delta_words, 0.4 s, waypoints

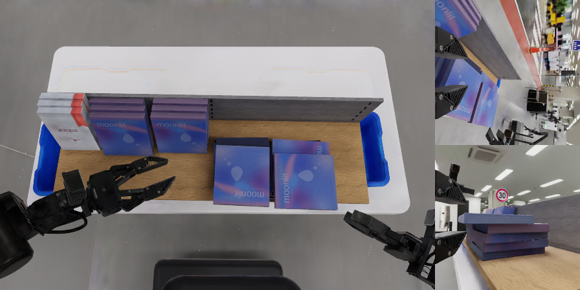R 338 824 71, -85 -1 52, 0 100 1, 39. L -115 687 157, 88 27 40, 42 -1 -91, 37. Camera 1002, 0 95 30, 100 0 0

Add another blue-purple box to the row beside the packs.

R left 41 away 11 cw 10 close 1 L right 0 open 1
